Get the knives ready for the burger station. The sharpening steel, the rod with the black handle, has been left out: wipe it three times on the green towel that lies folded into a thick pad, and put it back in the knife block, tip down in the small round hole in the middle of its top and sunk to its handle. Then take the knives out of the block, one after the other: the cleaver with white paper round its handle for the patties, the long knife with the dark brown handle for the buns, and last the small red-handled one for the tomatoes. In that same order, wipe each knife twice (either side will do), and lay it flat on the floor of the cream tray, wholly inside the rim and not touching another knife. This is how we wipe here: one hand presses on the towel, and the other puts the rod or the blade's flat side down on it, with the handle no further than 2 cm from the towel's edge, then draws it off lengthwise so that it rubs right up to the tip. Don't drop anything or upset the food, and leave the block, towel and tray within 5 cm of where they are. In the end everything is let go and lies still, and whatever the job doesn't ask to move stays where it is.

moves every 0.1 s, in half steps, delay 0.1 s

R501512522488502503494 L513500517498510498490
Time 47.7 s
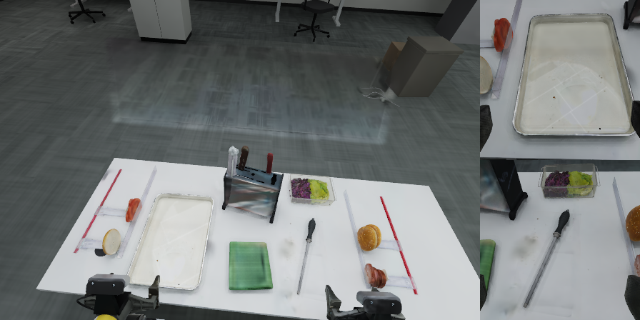C548 R577666289499554584600505498114 L436671297503556583600499497115

R505522544478502505494 L526502532494520498490
R507542582460506509483 L560516560490540497473
R509554608451508511486 L587532579488554495478
R506566622443510512478 L615550579490562497467
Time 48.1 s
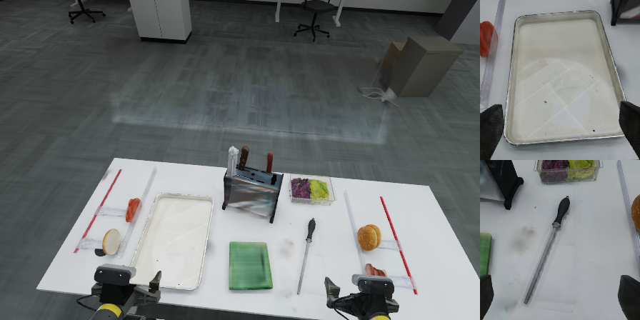C548 R578671297498567574600508495099 L440672303513560579599498484090

R502568626443512512485 L629560570494562500477
R500570632444516510478 L634566556500560504467
R501574636442516508485 L641566545506558508477
R501582636442516506479 L643564539512558507467
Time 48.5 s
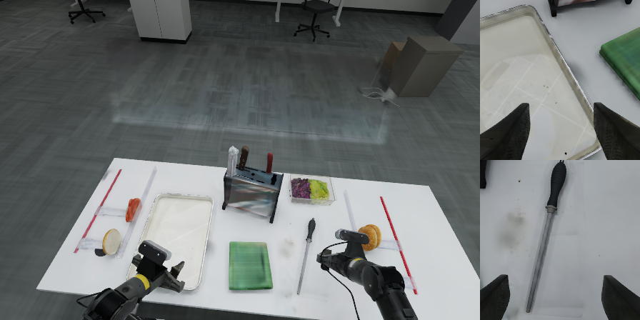C548 R578685319497591541598512482068 L463685314541565564585499447041

R498588634440518506485 L646562533512560505477
R498592626438518506491 L646562531508562499471
R498592620436518506500 L646566529502564496481
R496578592448516505500 L648564529497568488495
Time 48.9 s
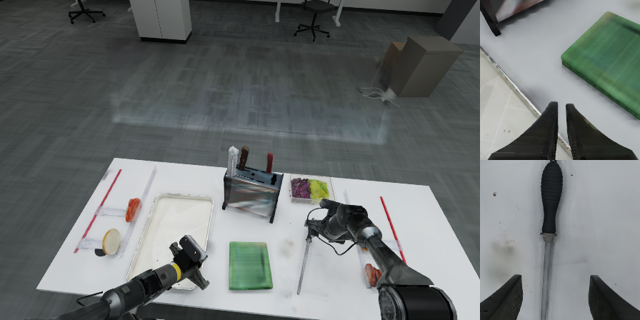C548 R578700343496600508595507469053 L484697320556566550563505423000

R494562565458512505500 L642564533495566486500
R496536528474508502500 L614550529497554486500
R497514508486504501500 L587540521497542488500
R496504498494502500500 L549522509499524492500
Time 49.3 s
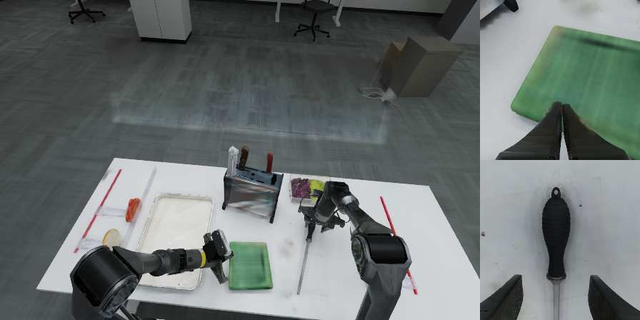C548 R578709351495599492593502464053 L503707325572564528535501406000

R496500496 L524510504500512494500
R496500496 L510502501
R496502496 L508500503
L506498504
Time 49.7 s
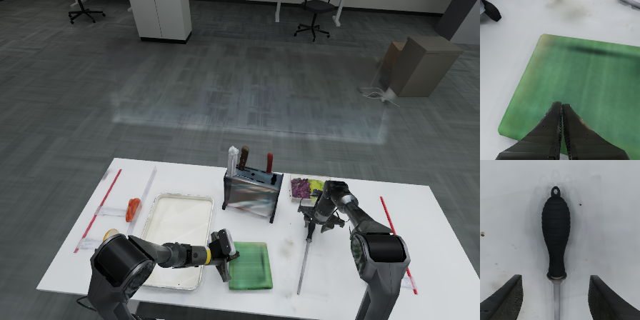C548 R578708351495599491593502463053 L506708325574562524532500405000

L506498504
L504500502
hold
hold
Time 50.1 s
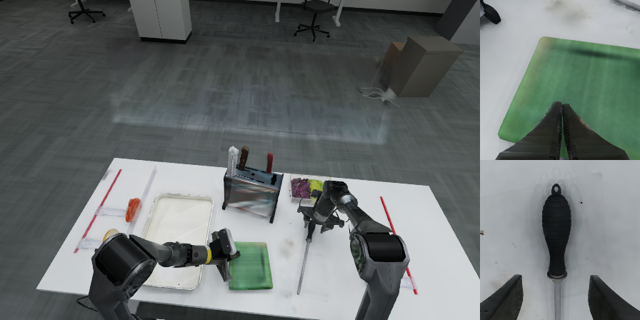C548 R578709351495599490593502463053 L506708325575562524531499405000

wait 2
R500514500
R498530498498500500500
R498552496
R498570494498498502500
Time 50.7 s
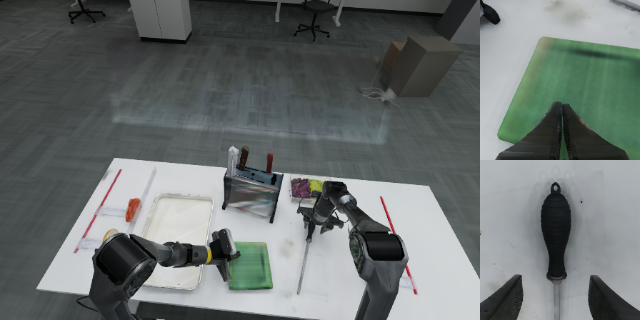C548 R578711350495599489593501463053 L506708325575562524531500405000

R498568496
R498558496498498502500
R498534498500498500478
R500516500500498500478
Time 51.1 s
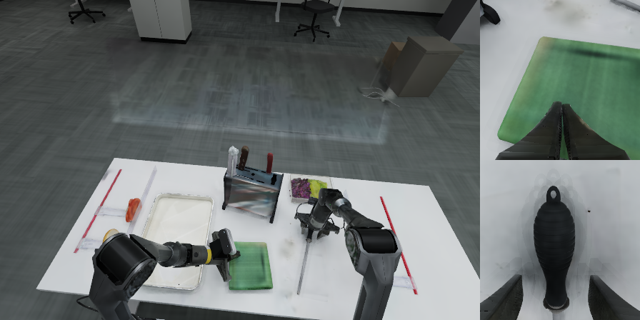C548 R577721350494599487593501463043 L506708325575562524531500405000

R500508500502498500460
R500504500502498500468
R500504500502498500482
R502504498502498500484
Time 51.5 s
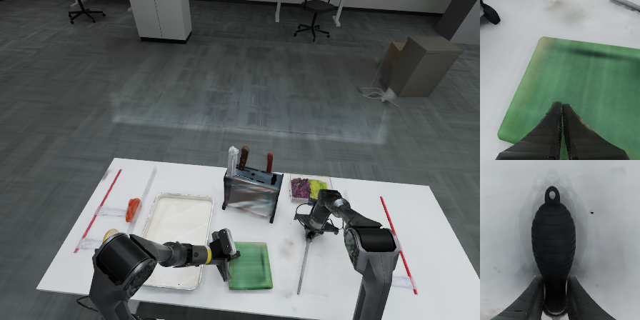C548 R577722350494599487593501463018 L506708325575562524531500405000

R500504498500498500484
R500504498500498500484
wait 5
R500492498 L500516502
R500482498 L500532504
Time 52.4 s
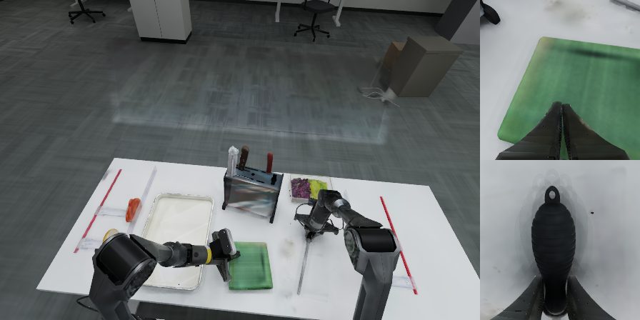C548 R577722350494599488593501463018 L506709325575562524531499405000

R500466498 L496544504
R500448498 L492546502
R477438477496510504490 L484542497
R455432457494520506490 L479538491
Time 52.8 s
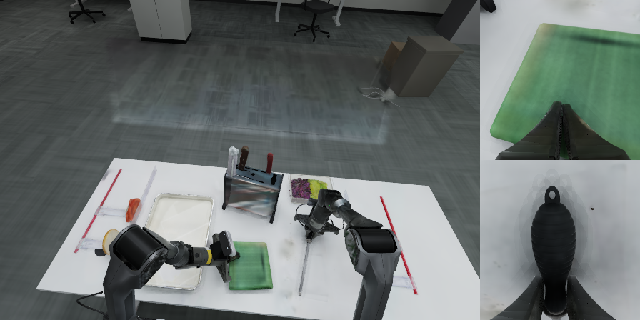C548 R577719348494599486594501465018 L507715327576560524530500405000

R426438435492532506490 L480532469
R403450418488542507490 L481528449497498508500
R390454415490548507490 L484526437495498510500
R387456417492550504490 L485528425493500510500
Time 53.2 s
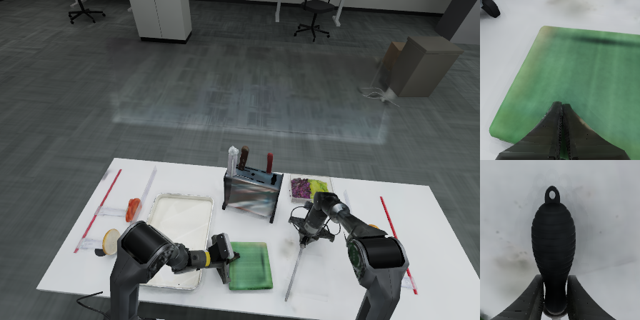C548 R563713336489598483587501450018 L506715325578556528533502406000

R389464425498550502490 L486526437493502512500
R392474433504550500490 L483526451493504512500
R417488451506544500490 L482526463491504513500
R438498468506536498490 L482526467491504513500
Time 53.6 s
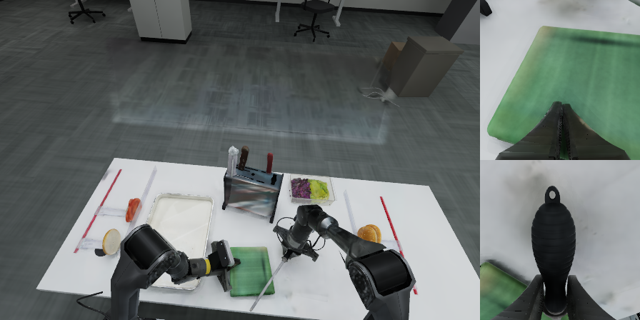C548 R548711325487598485575500434018 L507715321578556529534502406000

R465494488504524500490 L482526467491504513500
R482488499504516502490 L482526467493506512500
R492482506502510502490 L484524473493504512500
R494482506502506502490 L487522479495504510500
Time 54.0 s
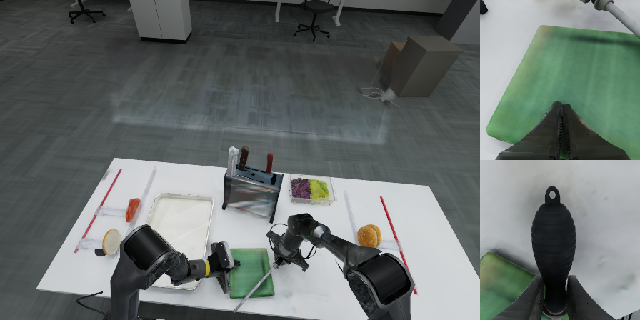C548 R543712321487598487568500427018 L507715319578556528533501406000

R494480506502506502490 L487520485495502508500
R494480506502506502490 L487518489495502508500
R496484506 L489518489495502508500
R496488504 L489518489495502508500
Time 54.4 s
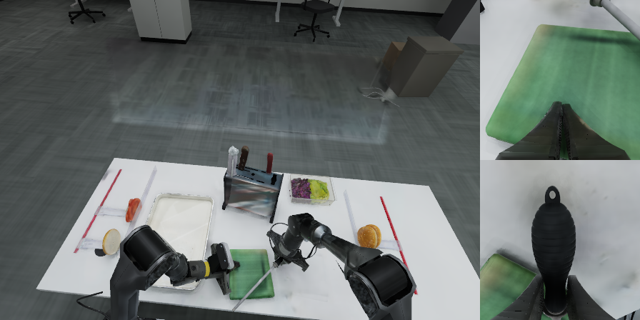C548 R542711322486598489567501426018 L506716319578557527533501405000

R498492500 L487518489497502508500
R500496500 L489518489497502508500
L489518489497502508500
L489518489495502508500
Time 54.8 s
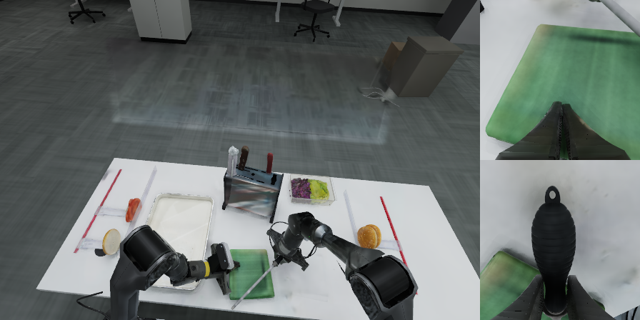C548 R542710322486598489566501425018 L506716319578557527532501405000

L489518489495502508500
L489518489495502508500
L489518489497502508500
R498520506 L489518491497502508500
R497538510 L489518489497502508500
R497548512 L489518489495500508500
R499552508 L489518489495500508500
R502538502 L489518491495502508500
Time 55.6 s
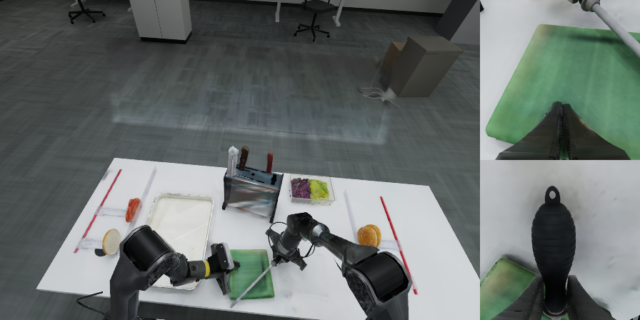C548 R541714323486598489566501425018 L506716318578557527532501405000

R504526496 L489518491497502508500
R519518509500498496490 L487518491497502508500
R531516522502498496490 L487518491497502508500
R553514541504498494490 L489518491497500508500
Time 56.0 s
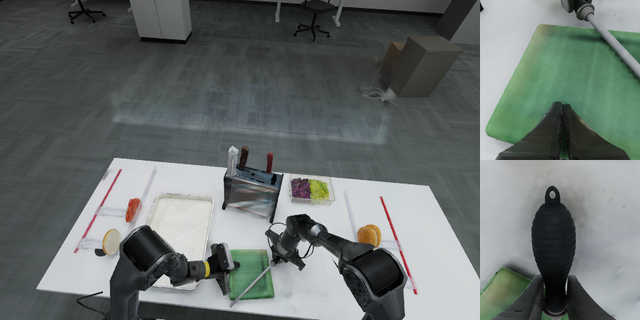C548 R542716325485598490565502424018 L506716318578557527532501405000

R568512558505498492490 L489518491495500508500
R585510571505498492490 L489518491495500508500
R595512576503496490490 L489518491497502508500
R603512584503496490490 L487518491497502508500
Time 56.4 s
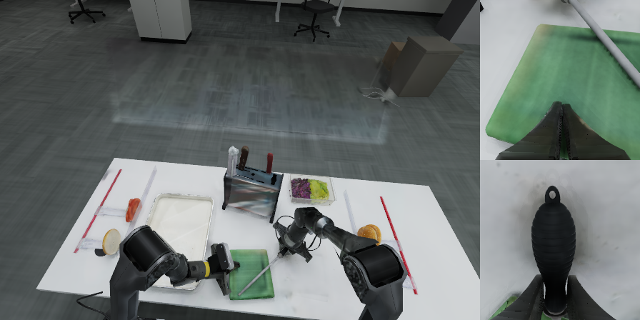C548 R552716334486599492564503423018 L506716318577557527532501405000

R606512586503494490490 L487518491497502508500
R607512583503494490490 L489518491495502508500
R607512583503494490490 L489518491495500508500
R601512576503494490490 L489518491497500508500
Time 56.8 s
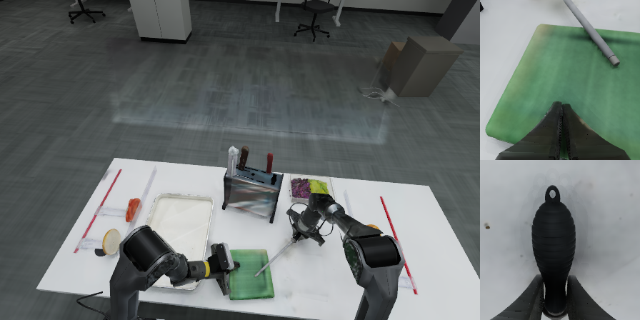C548 R565716347488599494564503423018 L506716318577557527532501405000

R592514568503494492490 L487518491497502508500
R565488542501494492490 L489518491497502508500
R539464520500494494490 L489518491495502508500
R512462493500494494490 L487518491495502508500
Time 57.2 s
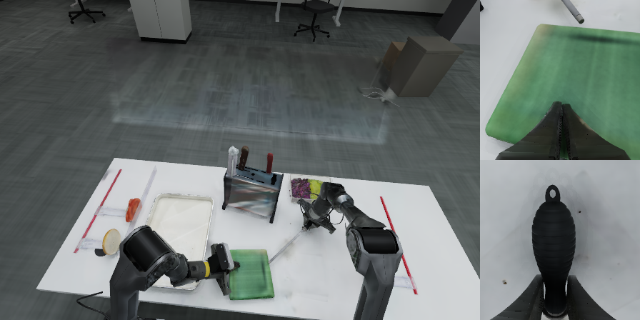C548 R577714358490599496564503423018 L506716318577557527533501405000

R490470473496496496490 L487518491497502508500
R459484448 L488518493497502508500
R431498426 L488518493497500508500
R408506408 L488518493495500508500
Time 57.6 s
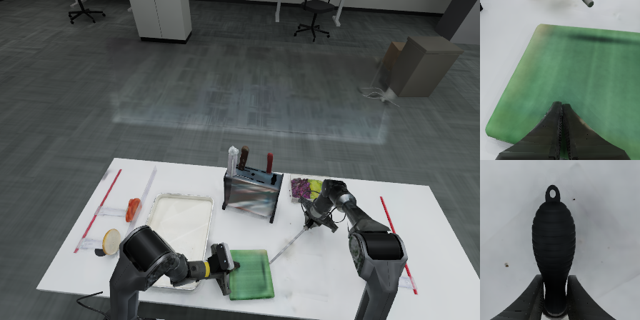C548 R573709353490599495565502424018 L506716318577557527532501405000

R400508406 L489518491495500508500
R398506406502500500490 L488518493495500508500
R398506408 L488518493497502508500
R404508414 L490518493497500508500
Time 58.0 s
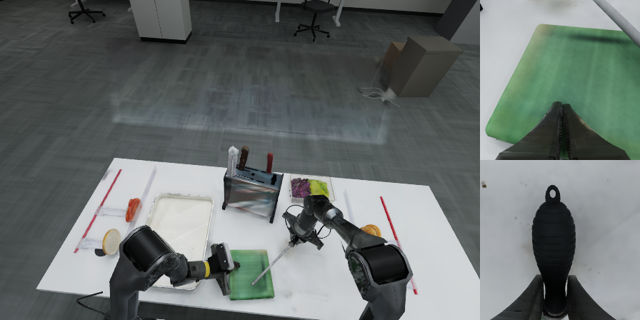C548 R554709335492599493567500426018 L506716318577557527532501405000

R409510420 L490518493497500508500
R436528444504502498490 L489518491497502508500
R462546466506502498490 L490518493494502506500
R485552487506502498490 L488518493494500506500
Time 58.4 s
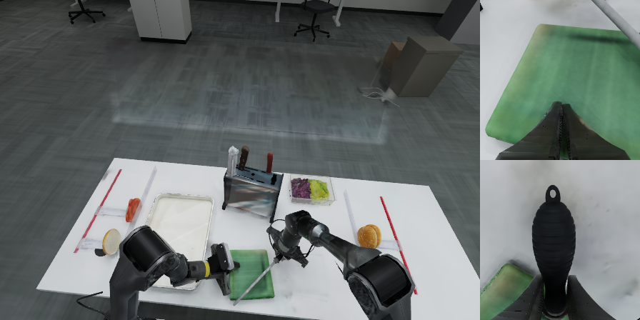C548 R542712323492600494567500425018 L506716318577557527532501405000

R496550500 L488518493497500508500
R502536502 L490518493497500508500
R504524500 L490518493497500508500
R504520498 L490518493494500506500
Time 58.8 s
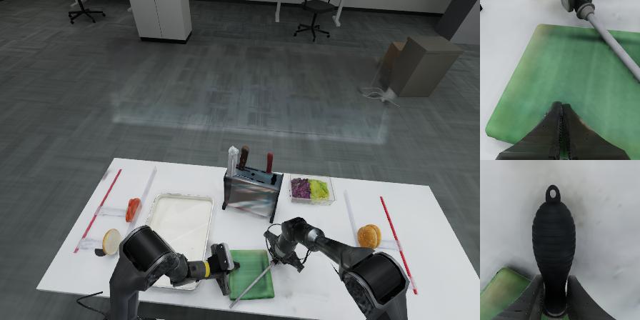C548 R541715324492600496566502425018 L506716318577557527532501405000

R504520498 L490518493494500506500
R506520498 L490518493497500508500
R504516498 L488518493497500508500
R504510498 L490518493497502508500
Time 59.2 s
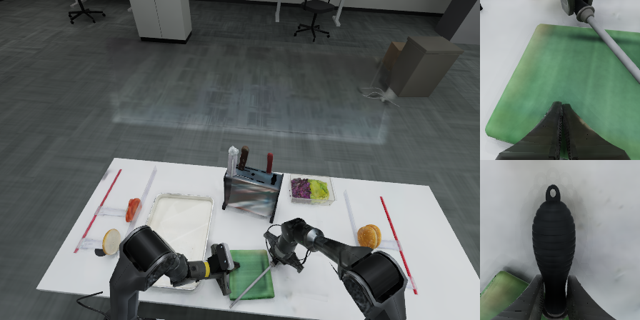C548 R541717324492600496566502424018 L506716318577557527532501405000

R504504498 L490518493496500506500
L488518493494500506500
L490518493495500508500
L490518493497500508500
L490518493497502508500
L490518493497502508500
L490518493494500506500
L488518493496500506500
R515500509500500496490 L488518493497500508500
R529500520502500496490 L490518493497500508500
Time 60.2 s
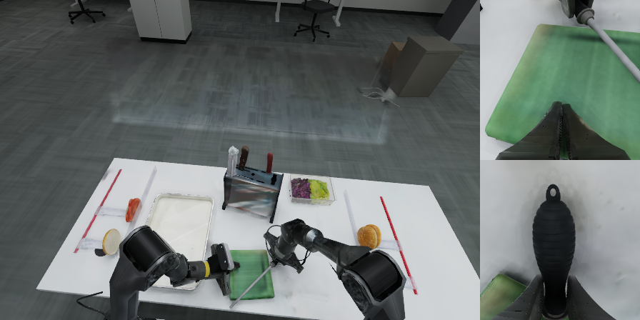C548 R541718324493600496566502425018 L506716318577557527532501405000

R551500543504500494490 L490518493494500506500
R568500562506500494490 L490518493495500508500
R583498577506500494490 L490518493497500508500
R591498584506498494490 L488518493497502508500
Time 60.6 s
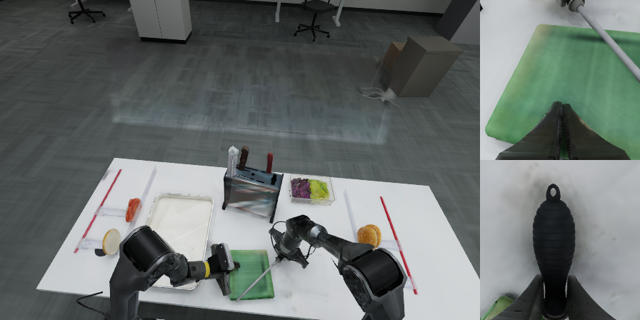C548 R548718329495600497566501425018 L506716318577557527532501405000

R596498592506500496490 L490518493497502508500
R596494600508502496490 L488518493494500506500
R594492598508500496490 L490518493496500506500
R594490594508498496490 L490518493497500508500
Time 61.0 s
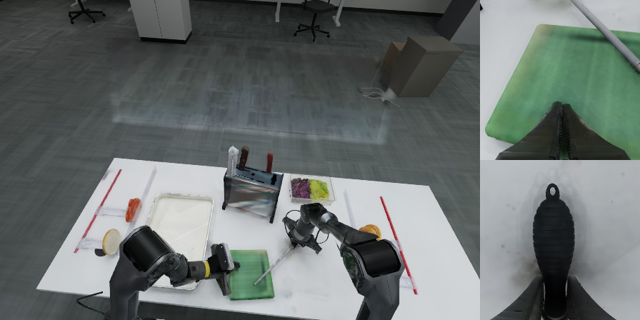C548 R563719342498600498565500424018 L506716318577557527532501405000

R588488587506498498490 L490518493497502508500
R581488579506498498490 L490518493494500506500
R553462553 L488518493494500506500
R528436530 L488518493497500508500
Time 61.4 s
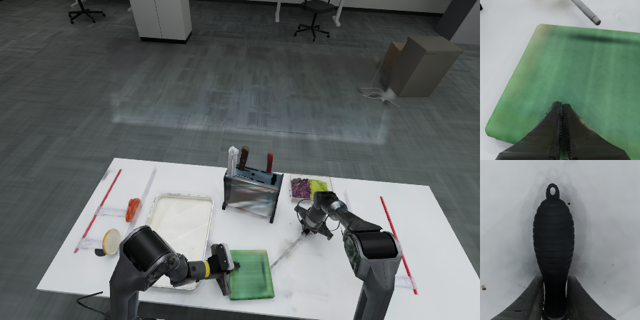C548 R578719355500600500566500425018 L506716318577557527532501405000

R498434502 L490518493497502508500
R477442485 L490518493497502508500
R445456461 L488518493494500506500
R420472439 L488518493497500508500
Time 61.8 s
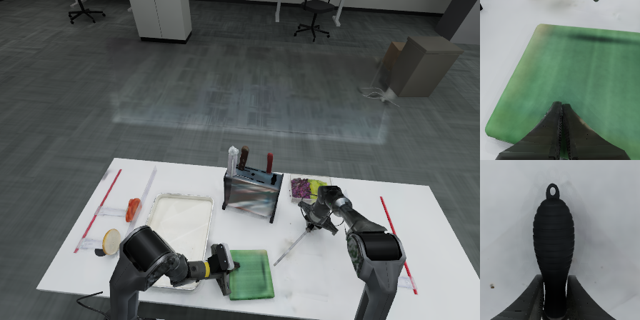C548 R576713353501600500567499425018 L506716318577557527532501405000

R399480420502502504490 L490518493497500508500
R393482417504504506490 L490518493497502508500
R389482417506504506490 L490518493494500506500
R389482417508504505490 L488518493494500506500
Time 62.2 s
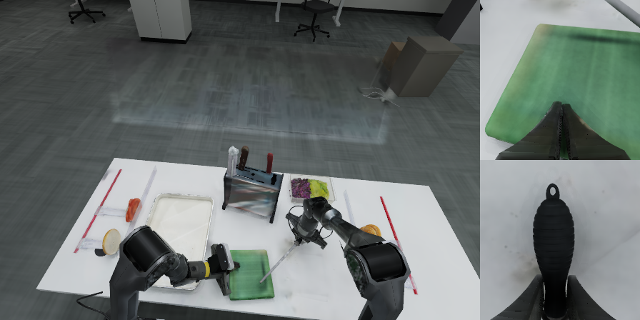C548 R562712339501600497567497426018 L506716318577557527532501405000

R393484423506504506490 L490518493497500508500
R399486428506506506490 L490518493497502508500
R429506452508506503490 L490518493497502508500
R454524477510506501490 L490518493494500506500
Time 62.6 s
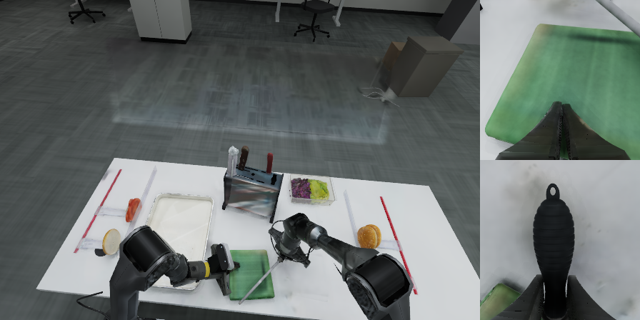C548 R545713323502600498567497426018 L506716318577557527532501405000

R476530498510504501490 L488518493497500508500
R486528507508502501490 L490518493497500508500
R491516509 L490518493497502508500
R493504508 L490518493494500506500
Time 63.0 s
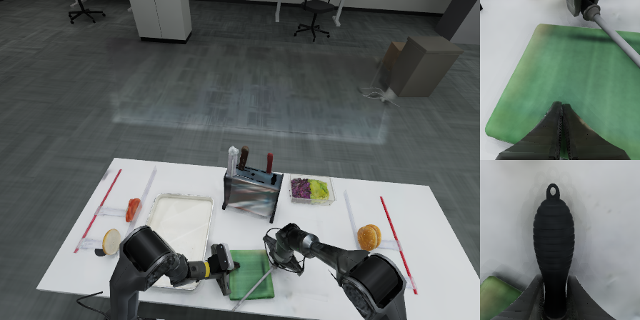C548 R543718322502600502567500426018 L506716318577557527532501405000

R507500520 L488518493494500506500
R522500531504504500490 L488518493497500508500
R543500551506504498490 L490518493497502508500
R560498566508502496490 L490518493497502508500
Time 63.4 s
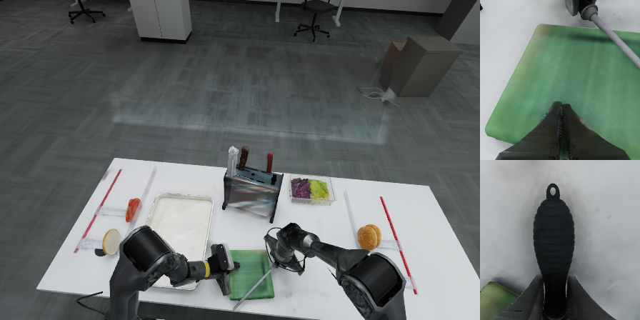C548 R544718324502600502566500425018 L506716318577557527532501405000

R577498581508500496490 L488518493496500506500
R588498591508498496490 L490518493496500506500
R592498594506498496490 L490518493497500508500
R594494600508502496490 L488518493495500508500
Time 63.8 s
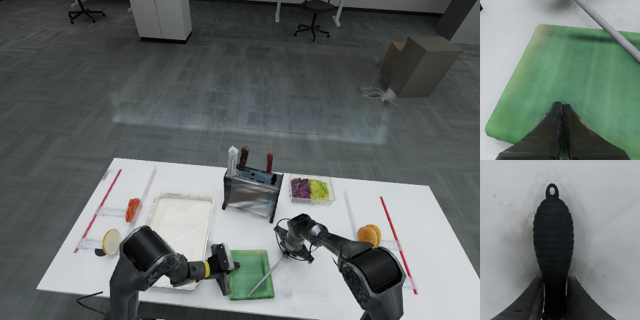C548 R556719334505600504566500425018 L506716318577557527532501405000

R594490598508500496490 L490518493495500508500
R594490594506500496490 L488518493495500508500
R588490585506500498490 L488518493497502508500
R579488579506498498490 L490518493497502508500
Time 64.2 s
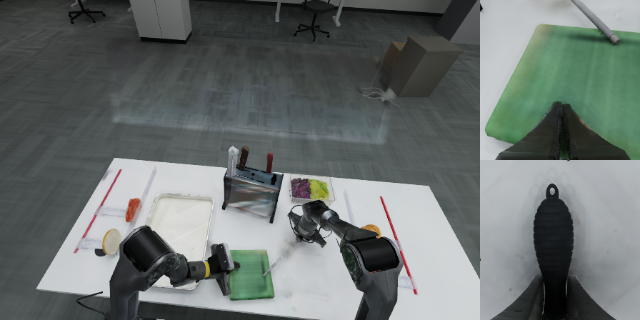C548 R571719349507600506565500424018 L506716318577557527532501405000

R551468553 L490518493497500508500
R526446532 L488518493497500508500
R509434513 L490518493497502508500
R502428508 L490518493494500506500
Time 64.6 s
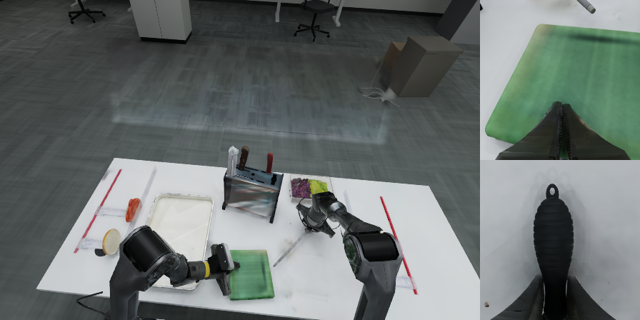C548 R579717356508599507566500425017 L506716318577557527532501405000

R501440510 L488518493494500506500
R501454512506502504490 L488518493497500508500
R501468510506502504490 L490518493497502508500
R501472510504502504490 L490518493497502508500
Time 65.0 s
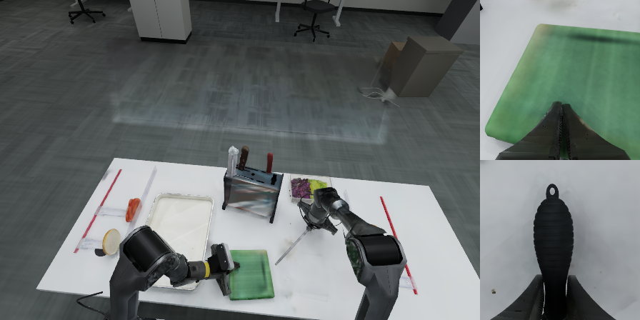C548 R579713356508599506567499426017 L506716318577557527532501405000

R499472510506502504490 L488518493494500506500
R499472512506502504490 L488518493495500508500
R499478510506502504490 L490518493497500508500
R498486506 L490518493497502508500
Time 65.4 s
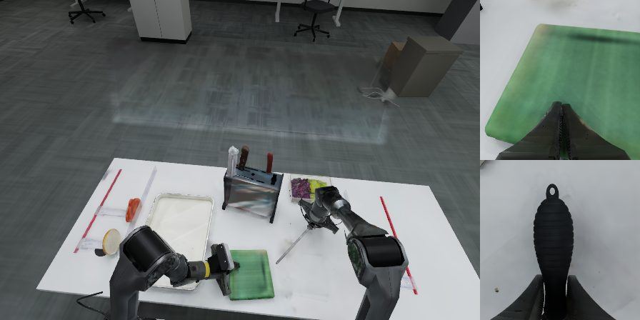C548 R579710357508599508567501426017 L506716318577557527532501405000

R498494502 L490518493497502508500
L490518493496500506500
L490518493496500506500
L490518493495500508500
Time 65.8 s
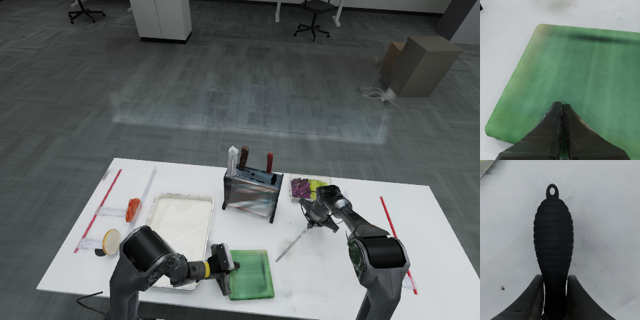C548 R579709357507599509566502425017 L506716318577557527532501405000

L490518493495500508500
R492476506508492501490 L492512495495500508500
R485454513516486503490 L494506496497502508500
R470414526532474504490 L498502496496500506500
R458386533544464505490 L502498500496500506500
R444372540555456507490 L504490502
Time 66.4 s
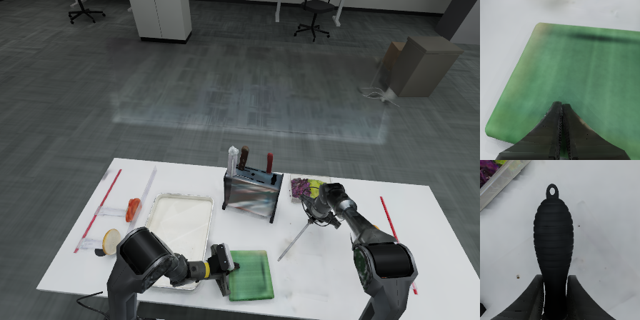C548 R577700359504598519572510431017 L506715317576559526532501405000

R437368544559454506490 L506484506
R431368544560454504490 L508470507
R427368547562456502490 L511458511
R425364545564458502490 L507444522505488492514
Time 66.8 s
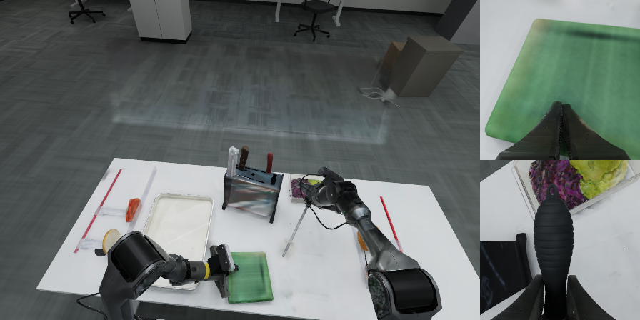C548 R567675367491585552586533461017 L504715315572565523531499405000

R425358545566460500490 L506432532509478483514
R425352543566464500490 L501412544512460475535
R422344541568466498490 L493396553516448471525
R422338535570470498490 L492394557516446471530
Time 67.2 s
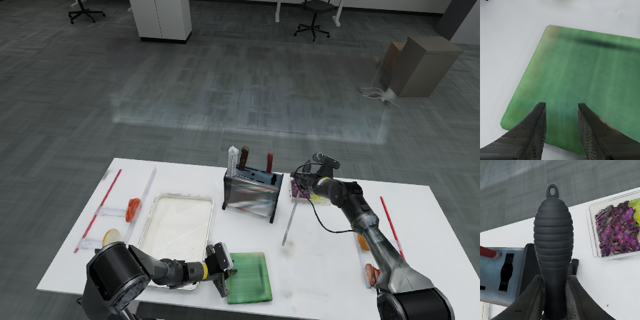C548 R556654373478564573591540493017 L502708317569563535545500411037

R424336529570474498490 L490396557516448471518
R423334525572478497490 L495412548514460475509
R425334521574480495490 L499426540515468479500
R421334521576484493490 L504444532513480483500
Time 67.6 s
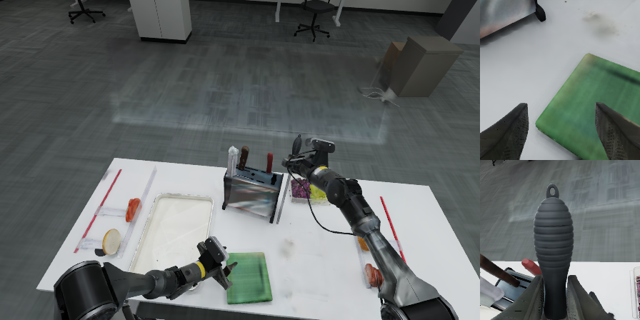C548 R544630378466536587591535521017 L499699322564556553564500423054

R419336519578488493490 L508454526511488485500
R418360527575494489490 L511458523511494485500
R416390537569500488490 L513458521511496485500
R419446543557506486490 L513458521511496485500
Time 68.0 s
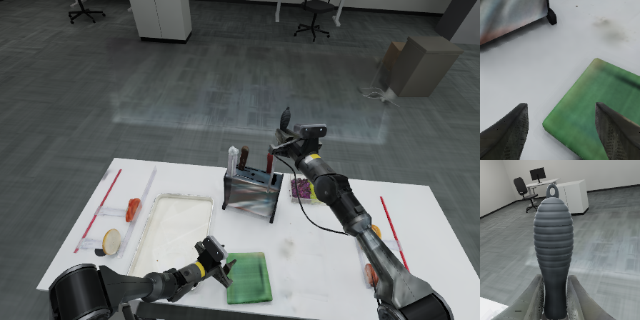C548 R532609380461506592591520537017 L498698322562556555567500425054

R423488545547512485490 L515458521511496485500
R448522531529512490490 L513462519509498487500
R469538518518508497490 L511468517507498490500
R486526505510504501490 L509478513505498492500
